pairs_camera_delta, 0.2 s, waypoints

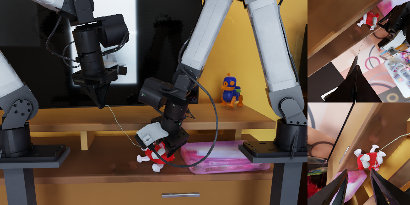R 31 137 735, -17 77 62, -57 -59 58, 52. L -141 2 646, 10 89 44, 86 15 -49, 0. Camera 232, 0 -98 -21

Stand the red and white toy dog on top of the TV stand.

R: position x=-10 y=-4 z=+3 rotation rx=-0.8 ry=-9.0 rz=-6.8 | L: position x=+0 y=-23 z=+5 rotation rx=+0.7 ry=+4.7 rz=-1.7 grip=-1
